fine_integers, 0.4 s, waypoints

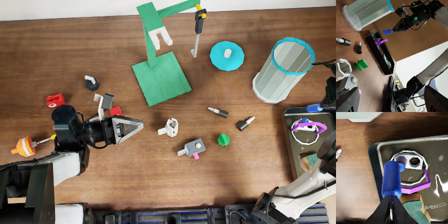R 285 -439 162, 2 18 -98, -13 -97 -18, 4. L 243 82 179, 15 -99 -4, -43 -10 90, 64. Camera -1 5 890, 36 0 -93, -4 -100 -1
28492,-43913,16179,-29527,1931,-66,415,24338,8213,17858,16081,-2427,4710,6445

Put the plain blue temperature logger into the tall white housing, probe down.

28135,-37460,18641,-28161,-482,-4312,0,24351,7845,17082,16204,-1630,3892,6554
